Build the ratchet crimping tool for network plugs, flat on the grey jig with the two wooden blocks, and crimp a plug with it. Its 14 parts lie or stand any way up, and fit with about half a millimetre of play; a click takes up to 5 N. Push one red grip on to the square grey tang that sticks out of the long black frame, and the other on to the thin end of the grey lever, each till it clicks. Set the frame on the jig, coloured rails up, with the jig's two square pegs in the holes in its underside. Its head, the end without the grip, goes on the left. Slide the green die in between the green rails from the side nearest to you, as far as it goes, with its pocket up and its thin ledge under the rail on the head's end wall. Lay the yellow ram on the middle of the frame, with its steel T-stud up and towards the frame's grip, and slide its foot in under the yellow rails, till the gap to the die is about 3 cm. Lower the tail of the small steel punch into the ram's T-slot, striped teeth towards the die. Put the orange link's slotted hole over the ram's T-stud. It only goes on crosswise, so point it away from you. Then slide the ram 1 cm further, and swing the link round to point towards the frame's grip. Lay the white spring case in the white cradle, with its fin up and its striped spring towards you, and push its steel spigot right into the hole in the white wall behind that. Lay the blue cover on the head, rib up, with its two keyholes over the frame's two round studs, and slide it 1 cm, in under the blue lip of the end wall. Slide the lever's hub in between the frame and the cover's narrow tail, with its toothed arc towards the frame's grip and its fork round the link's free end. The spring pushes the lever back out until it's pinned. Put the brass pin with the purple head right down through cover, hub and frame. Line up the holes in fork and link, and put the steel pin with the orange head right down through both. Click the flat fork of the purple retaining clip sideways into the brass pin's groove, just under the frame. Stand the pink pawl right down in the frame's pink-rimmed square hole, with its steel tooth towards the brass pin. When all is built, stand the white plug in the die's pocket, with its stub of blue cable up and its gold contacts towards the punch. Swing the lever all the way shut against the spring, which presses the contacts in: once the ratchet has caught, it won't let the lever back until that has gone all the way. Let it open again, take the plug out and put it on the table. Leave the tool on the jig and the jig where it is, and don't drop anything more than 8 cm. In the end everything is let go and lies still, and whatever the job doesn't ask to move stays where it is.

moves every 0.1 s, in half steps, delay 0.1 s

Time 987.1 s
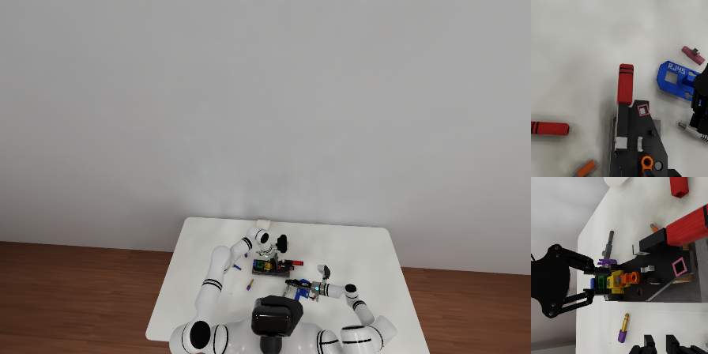C549 R527818333418549529548587489016e604744268 L513808354525597495501495400020e452716325

R519520444486520476505 L490494489485470480500
R520516448488520478505 L489494492483470482500
R519514454489518480500 L493492491481470483500
R518512461491516481500 L492492489481470481500
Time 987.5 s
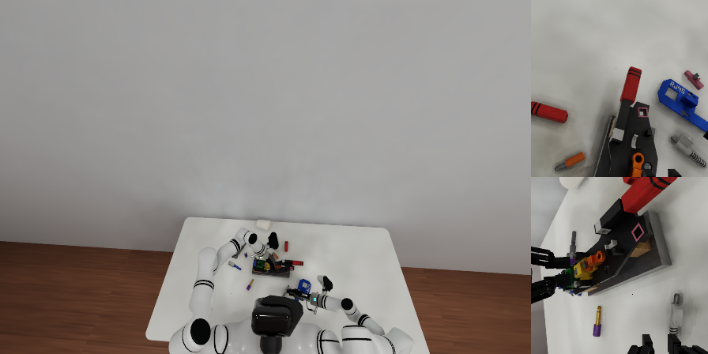C549 R529823320431564533557576470021e613735264 L512807351539592490520481404020e440720324

R516506475497512484500 L492494489481472483500
R515500492502508486500 L490494489479472483500
R512492514505504491500 L494492489477474483500
R505490519e501494508 L492494487477474483500
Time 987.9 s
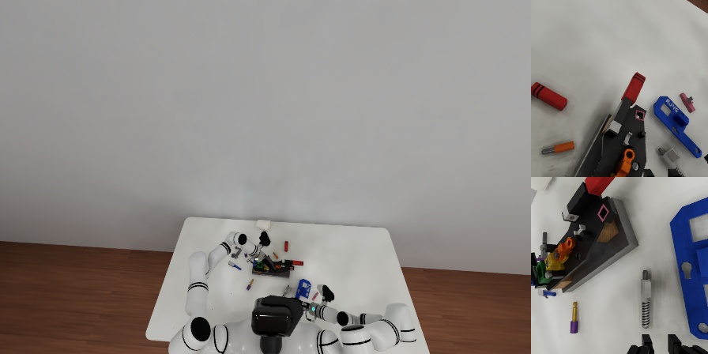C549 R531824316439571535561570464021e618726276 L511805349552585486534465413020e432724320

R501498504e504506477 L492494487475474484500
R501504492 L492494487475474484500
R499502494 L492494487473474484500
L492494485471476484500
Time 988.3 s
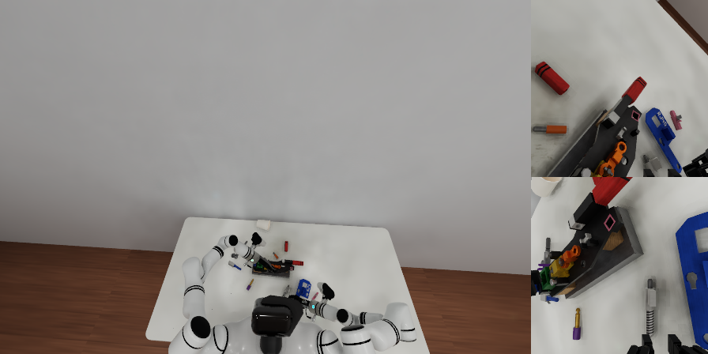C549 R532824316439571535561570464021e618726276 L509804346563575482543446428020e427729316

L494494487473478486500
Re501506482 L496494486474482488500
Re503506479 L499494492482488491500
R499502492 L499496494485488492500
